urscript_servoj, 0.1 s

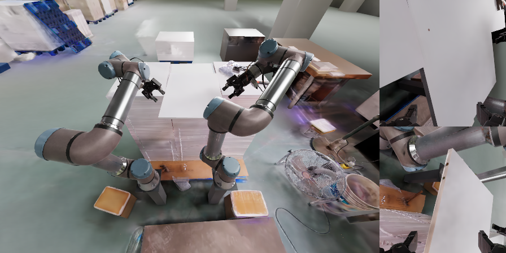R joints 49 -92 71 -23 -65 -67, 350 -250 82, -19 74 -64, -18 62 77, 88. L joints 80 -103 88 -65 -137 195, 329 156 70, -25 -69 -68, -23 -64 74, 88. Camera -340 -4 567, 66 -2 -75, -2 -100 1
servoj([0.8564, -1.6127, 1.2326, -0.4055, -1.1273, -1.1642]) # right
rq_move(0) # right
servoj([1.4011, -1.8036, 1.5439, -1.1316, -2.3893, 3.4034]) # left
rq_move(0) # left

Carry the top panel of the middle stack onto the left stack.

servoj([0.8492, -1.6169, 1.2448, -0.4008, -1.1337, -1.1731]) # right
